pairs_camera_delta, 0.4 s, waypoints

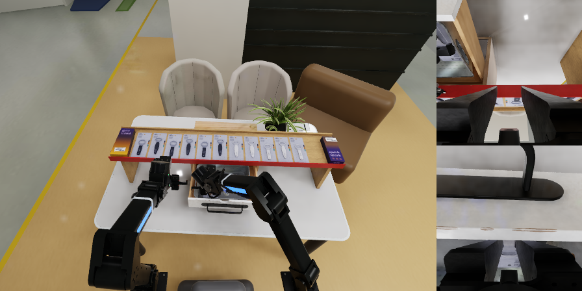R -36 210 1068, -3 25 97, -100 -2 -3, 17. L -206 143 932, -1 0 100, -100 -4 -1, 31. Camera 1095, 3 -63 -77

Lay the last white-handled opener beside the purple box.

R: position x=+4 y=-37 z=-55 rotation rx=-10.9 ry=+0.2 rz=-0.8 grip=-17 | L: position x=+0 y=+0 z=+0 grip=+1
